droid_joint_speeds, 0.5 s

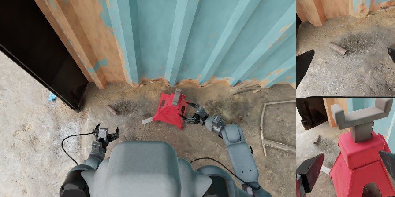R joints -87 46 29 97 26 2 -45, 385 -197 271, 53 74 -41, 80 -60 -4, 81. L joints 115 -74 -30 -123 -10 14 -1, 297 216 239, 81 -12 -58, -15 -99 -1, 101. Camera 46 -10 1537, 30 1 -95, 1 -100 0

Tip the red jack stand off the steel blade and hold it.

[0.51, -0.04, -0.22, -0.41, 0.04, 0.18, -0.49, 0.27, 0.00, 0.00, 0.00, 0.00, 0.00, 0.00, 0.00, 0.00]
